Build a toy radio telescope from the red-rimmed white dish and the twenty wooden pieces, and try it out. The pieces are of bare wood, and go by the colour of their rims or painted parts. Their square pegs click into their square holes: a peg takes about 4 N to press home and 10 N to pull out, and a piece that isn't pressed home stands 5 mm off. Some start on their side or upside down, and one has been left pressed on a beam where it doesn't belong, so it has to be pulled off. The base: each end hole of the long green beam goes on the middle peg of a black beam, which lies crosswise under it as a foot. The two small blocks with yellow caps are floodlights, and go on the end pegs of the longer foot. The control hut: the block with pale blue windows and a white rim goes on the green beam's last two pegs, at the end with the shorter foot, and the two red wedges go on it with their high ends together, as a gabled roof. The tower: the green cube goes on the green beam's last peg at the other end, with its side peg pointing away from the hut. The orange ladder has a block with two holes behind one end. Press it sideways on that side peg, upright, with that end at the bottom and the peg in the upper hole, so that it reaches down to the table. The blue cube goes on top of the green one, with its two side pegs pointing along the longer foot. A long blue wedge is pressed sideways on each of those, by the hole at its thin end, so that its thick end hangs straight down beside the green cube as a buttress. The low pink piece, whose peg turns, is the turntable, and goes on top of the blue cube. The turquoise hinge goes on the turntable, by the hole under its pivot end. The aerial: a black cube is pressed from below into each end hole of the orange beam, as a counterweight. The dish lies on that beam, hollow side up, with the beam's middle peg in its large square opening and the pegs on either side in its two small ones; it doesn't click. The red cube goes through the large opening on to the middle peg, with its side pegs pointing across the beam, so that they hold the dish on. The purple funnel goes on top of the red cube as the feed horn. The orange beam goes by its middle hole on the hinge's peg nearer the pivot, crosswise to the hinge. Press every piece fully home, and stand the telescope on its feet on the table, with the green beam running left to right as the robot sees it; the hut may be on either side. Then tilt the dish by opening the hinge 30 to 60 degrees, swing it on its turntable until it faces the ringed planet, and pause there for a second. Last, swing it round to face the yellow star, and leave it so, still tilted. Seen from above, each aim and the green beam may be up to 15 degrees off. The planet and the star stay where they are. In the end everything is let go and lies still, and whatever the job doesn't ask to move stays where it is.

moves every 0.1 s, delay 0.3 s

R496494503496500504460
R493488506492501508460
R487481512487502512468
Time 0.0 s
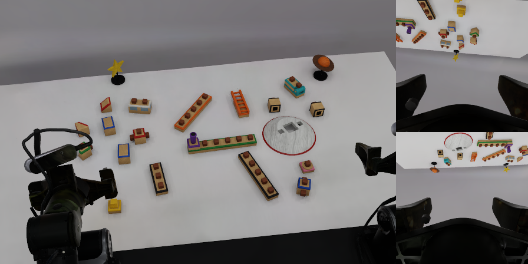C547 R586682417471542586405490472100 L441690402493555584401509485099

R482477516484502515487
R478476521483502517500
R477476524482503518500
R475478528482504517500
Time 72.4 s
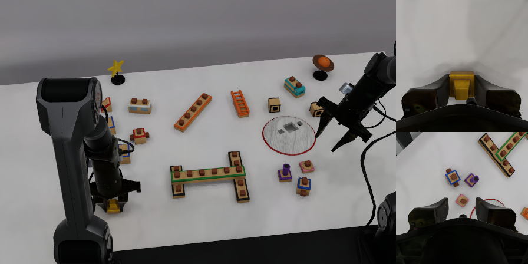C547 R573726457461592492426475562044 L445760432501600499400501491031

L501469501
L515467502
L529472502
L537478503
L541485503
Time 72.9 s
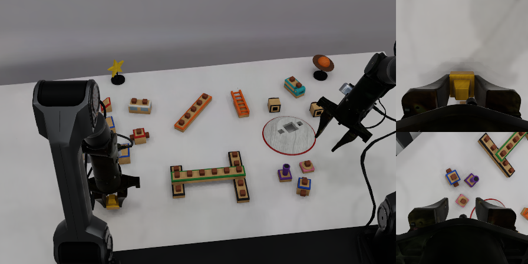C547 R573726457461592492426475562044 L445753433500600501400500491031

L543490503
L545493503
L532496501
L533498501498498499490
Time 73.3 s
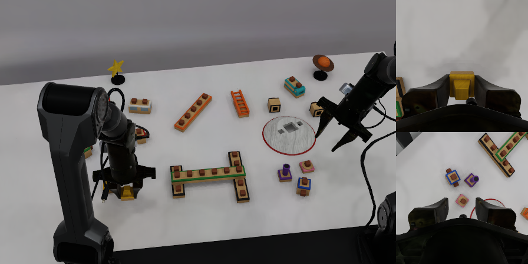C547 R573726457461592492426475562044 L458748434500600501400500493031

L536498501
L544497501
L533498500
L533498500
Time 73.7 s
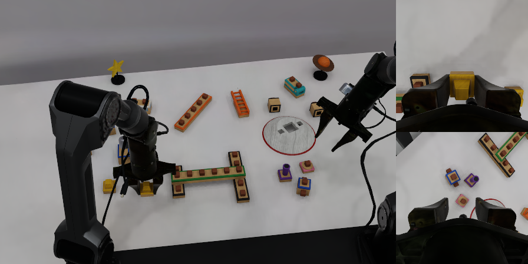C547 R573726457461592492426475562044 L469747436501600501400501492031

L536498500
L543497501
L532498500
L532498499
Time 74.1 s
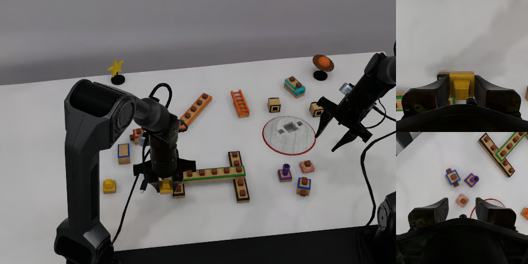C547 R573726457461592492426475562044 L481746437501600501400501492031

L535498499498498500490
L543497500
L532497499
L532497499
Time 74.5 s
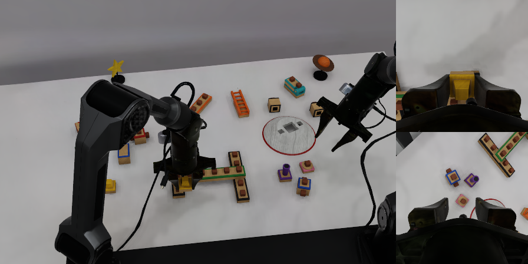C547 R573726457461592492426475562044 L492746438501600501400501492031

L535498499
L542497500
L532498499
L532498498
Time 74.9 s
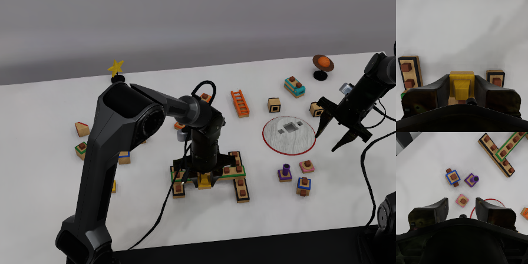C547 R573726457461592492426475562044 L504745440501600501400501491031

L532499499498499500490
L534498499
L531498498
L521499497
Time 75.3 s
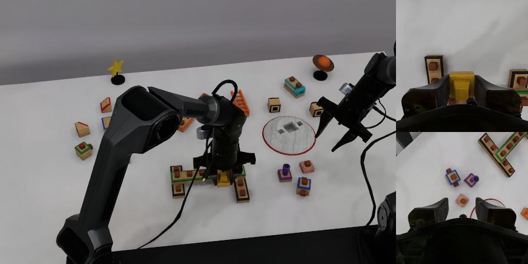C547 R573726457461592492426475562044 L515745441501600501400502491031

L513505496
L507510496
L505512496
L506510497
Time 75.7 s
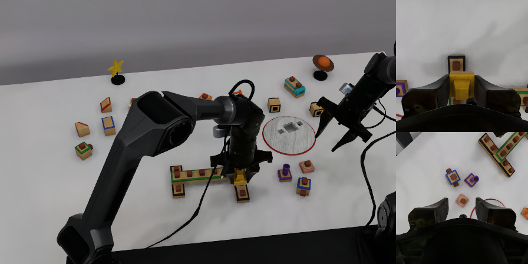C547 R573726457461592492426475562044 L523745442502600501400502491031

L507508498
L509507499
L509507500
L509507500
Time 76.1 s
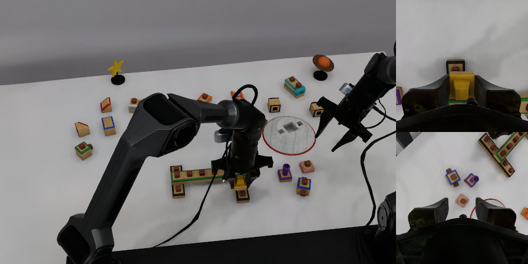C547 R573726457461592492426475562044 L523749441499600499400499490031

L508505500
L507502499
L507500499
L507499499
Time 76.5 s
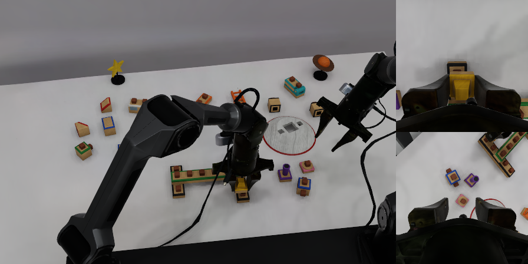C547 R573726457461592492426475562044 L523751441499600499400499490031

L506499500
L506499500
L505499499
L503499499
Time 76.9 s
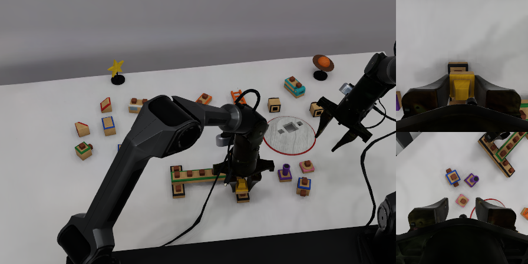C547 R573726457461592492426475562044 L524752441500600499400500490031

hold
hold
hold
hold
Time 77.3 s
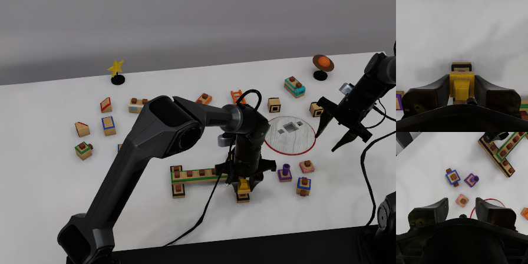C547 R573726457461592492426475562044 L525751441501600499400501490031

L500502499
L499505497
L499505496
L498505496
L496505496
L496505496
L496505496
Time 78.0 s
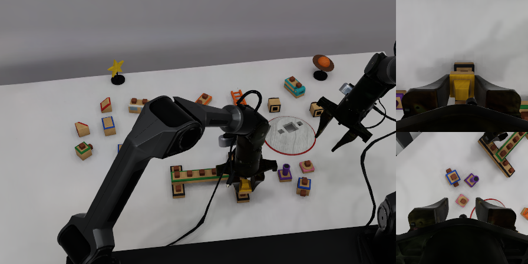C547 R573726457461592492426475562044 L526752441502600500401502490031

L495506496
L496505497
L498504498
L499503499
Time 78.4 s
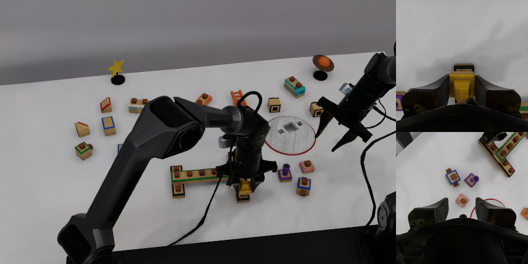C547 R573726457461592492426475562044 L526753440502600500401502490031

L498504499
L498504499
L498503499
L498503499
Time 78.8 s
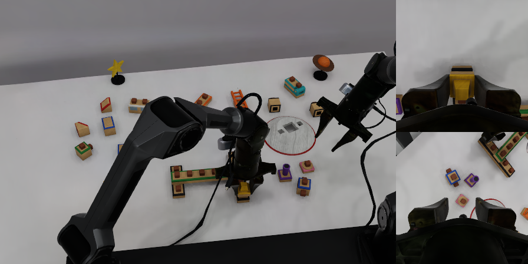C547 R573726457461592492426475562044 L525753440501600499401501490031

L498503499
L498502498
L498502498
L498502499
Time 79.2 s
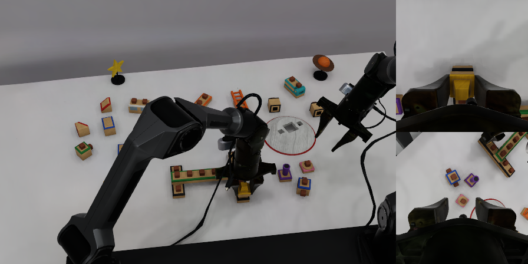C547 R573726457461592492426475562044 L525754440502600500401502490031

L498502499
L498502499
L498502499
L498502499
L498502499
L498502499
L499502499
hold
L502496501
L502496501
L503499502
L504501503
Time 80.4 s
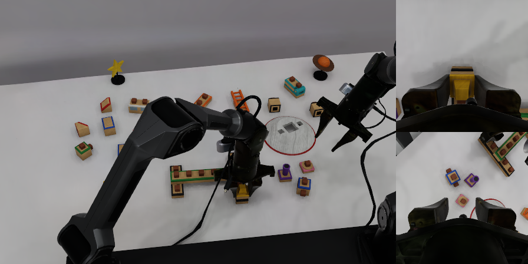C547 R573726457461592492426475562044 L524755439501600499400501490031

L499512499498499501490
L493523494496499504490
L490527491495498505490
L488529489494496506490
L488527490495499506490
L488526490495503506490
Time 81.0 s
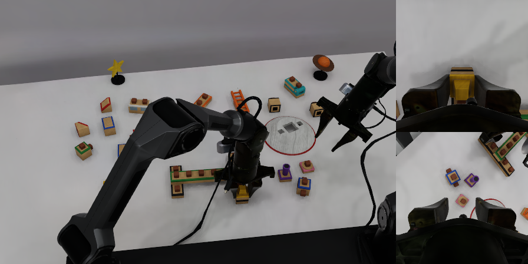C547 R573726457461592492426475562044 L524756439500600498400500490031

L493517494497501503490
L498508498499499501490
L501501501500499499490
L503495503501499498490
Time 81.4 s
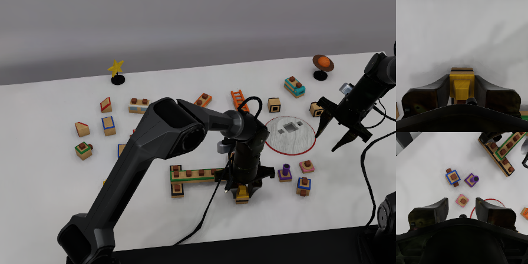C547 R573726457461592492426475562044 L525756439500600498401500490031

L503496503
L503497503
L502497502
L502497502
L502497502
L502497502
L502497502
L502497502
L501497502
L501497502
L501498502
L501498502
L501498502
L501498501
L501498501
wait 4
L500500501500500500514
L500500501500500500514
L500500500500501500512
hold
hold
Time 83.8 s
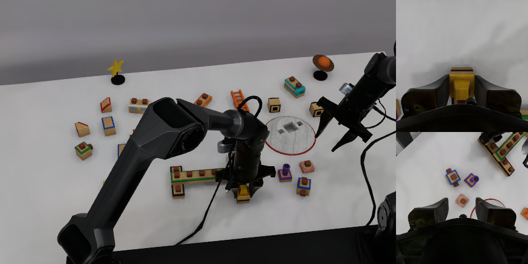C547 R573726457461592492426475562044 L525755439501600498401501489042

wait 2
L499495499
L499488499
L497475500
L494466500
L479473501501500501500
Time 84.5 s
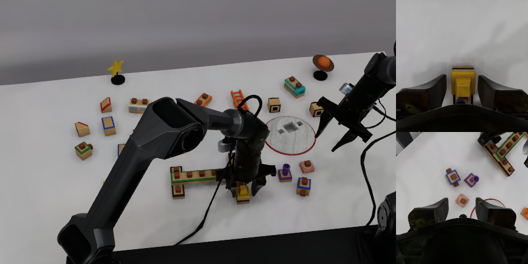C547 R573726457461592492426475562044 L526754440502600499401501490043

L466484502502499501500
L456495502
L453501503502500502500
L454502504503501501500
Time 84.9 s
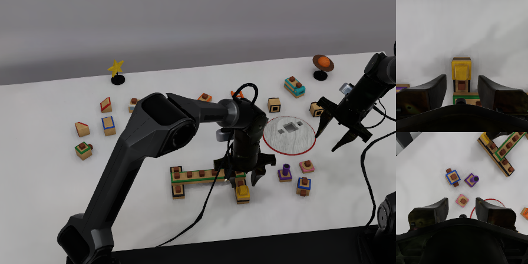C547 R573726457461592492426475562044 L521745440502600500401502489043

L455503505504502501500
L469503503503502501500
L469503503503501501500
L465502503503501501500
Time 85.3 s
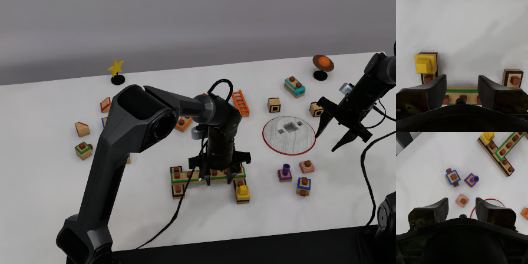C547 R573726457461592492426475562044 L506744441501600502401501488043

L458503503504501501500
L468503503503501501500
L468503503503502500500
L465503503503502500500
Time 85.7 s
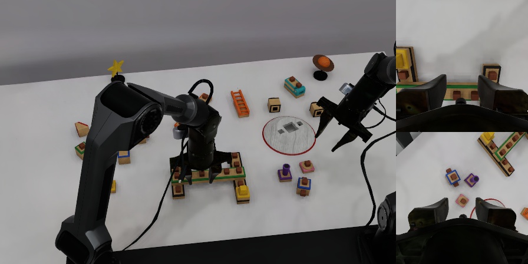C547 R573726457461592492426475562044 L495745442500600504401501488043

L458503503503502501500
L468503502
L468503502502501501500
L465503502503501500500
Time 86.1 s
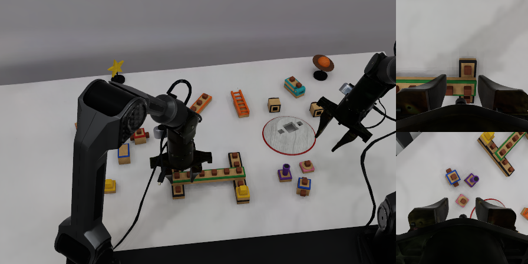C547 R573726457461592492426475562044 L483745443500600507401501488043

L458503502503501500500
L469503501
L469503502502502501500
L466503502503502501500
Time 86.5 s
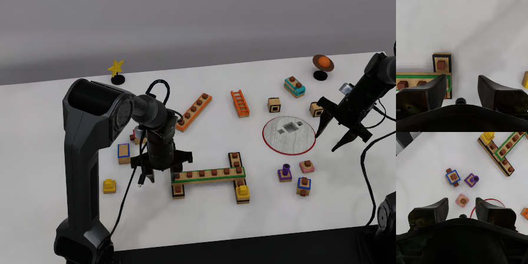C547 R573726457461592492426475562044 L472746444500600510401501488043

L458503502503502501500
L469503501502502501500
L470503501502502501500
L470503501502502501500
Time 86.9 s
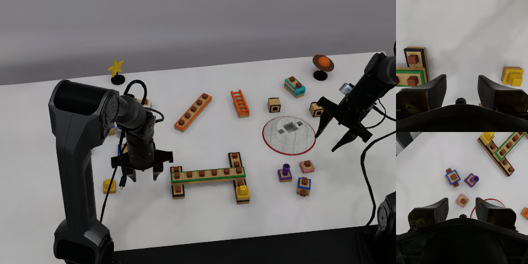C547 R573726457461592492426475562044 L460746445500599512401501488043

L469503501502502501500
L472503500
L480502500502501500500
L486505499
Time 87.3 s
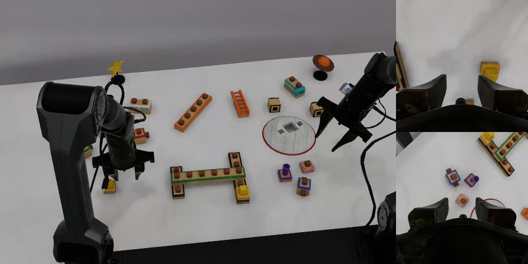C547 R573726457461592492426475562044 L450746446499599514401501489043

L490507499
L491508499
L492509498
L493511497
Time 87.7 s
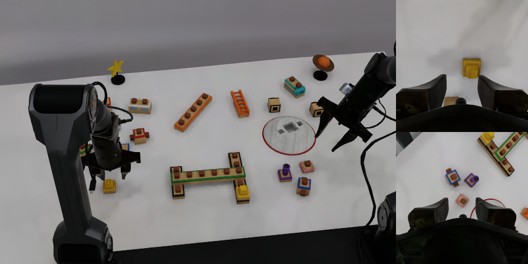C547 R573726457461592492426475562044 L444747447499599517401500490043

L494511497
L494511497500500500500
L496509497
L498507496
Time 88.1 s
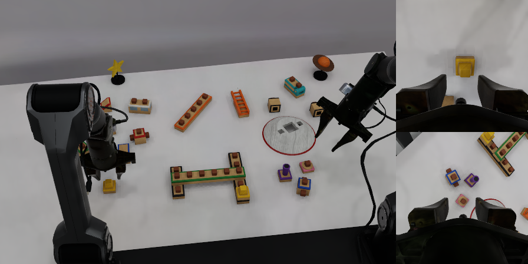C547 R573726457461592492426475562044 L441748447499598517401501490043

L500506496
L500505496
L500505495
L500505495
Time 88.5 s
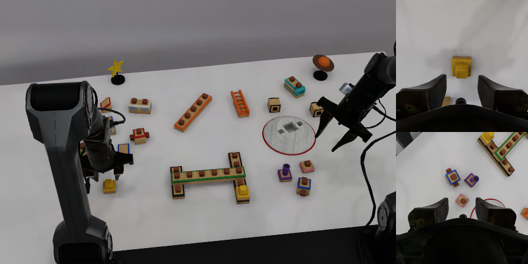C547 R573726457461592492426475562044 L440749448499598518401501489043

L500504496
L500503498
hold
hold
hold
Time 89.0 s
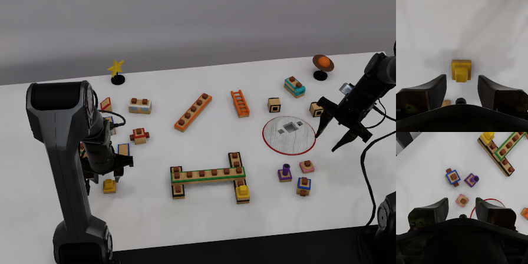C547 R573726457461592492426475562044 L440750447499598517401501490043

hold
L500507501500500500511
L500512502500501500511
L500515502500500500506
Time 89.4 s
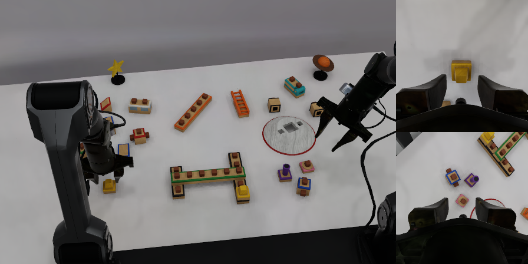C547 R573726457461592492426475562044 L440751446499598517401501490043

L500510502
L500508502
L500507501
L500508501
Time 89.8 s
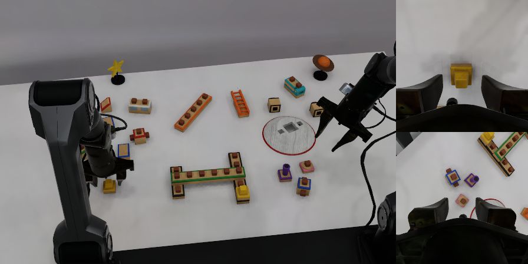C547 R573726457461592492426475562044 L440755447499599517400501491053

L500508501
L500508501
L500508501
L500505501
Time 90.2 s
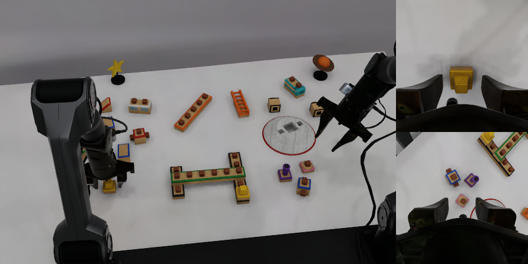C547 R573726457461592492426475562044 L440757447499599517400501491053

L500502501
hold
hold
hold
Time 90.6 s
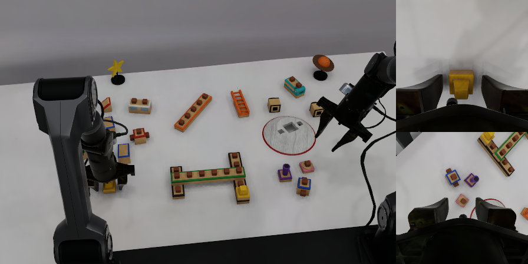C547 R573726457461592492426475562044 L440759447499599517400500491053

L500500501500500500460
L500500501500500500460
L500500501500500500460
L500500501500500500471
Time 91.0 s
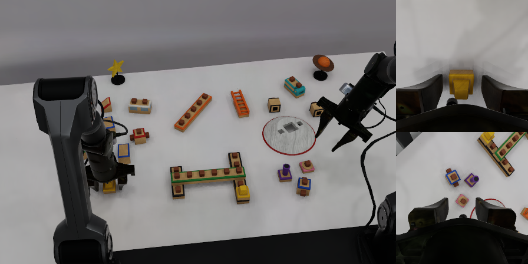C547 R573726457461592492426475562044 L440759447499599517400501490041

L500500501500500500471
L500499501500500500471
L503485502
L506471503
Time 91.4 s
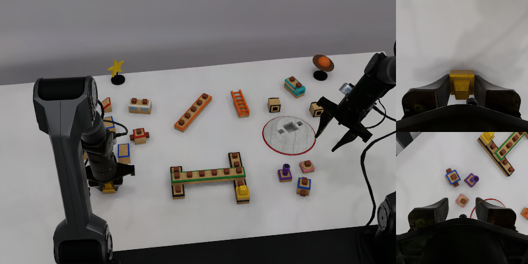C547 R573726457461592492426475562044 L440759447499599517400501490030

L519467506
L531471508
L539477509
L529484507
L529486507
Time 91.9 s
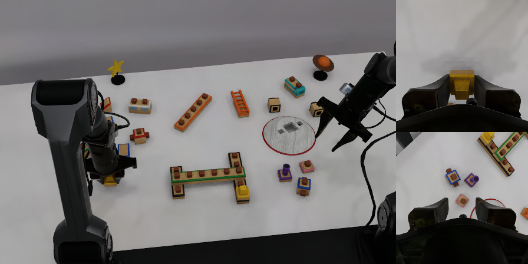C547 R573726457461592492426475562044 L444752449499599517400500491030

L532487508
L539486511
L530489508
L530493507
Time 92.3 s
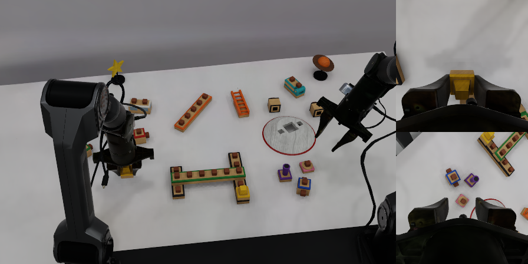C547 R573726457461592492426475562044 L455747452499598518400501491031

L533495507
L540494509
L530494506
L530495506499500500490
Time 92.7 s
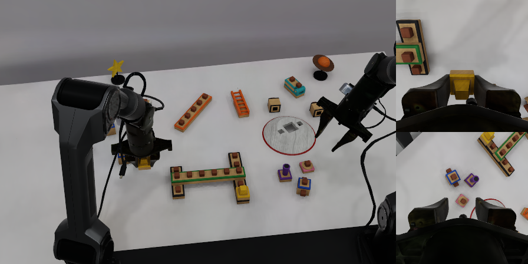C547 R573726457461592492426475562044 L466745456499598518400501491031

L532496507
L540495509
L531495505
L531496505
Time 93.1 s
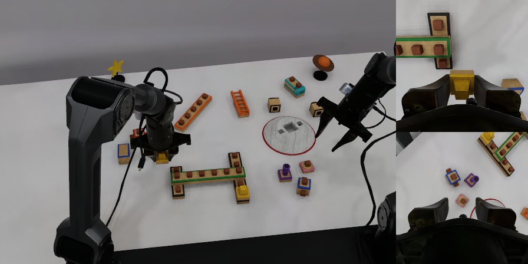C547 R573726457461592492426475562044 L477743460500598518400501491031

L534497506
L541496508
L532496505
L531497504
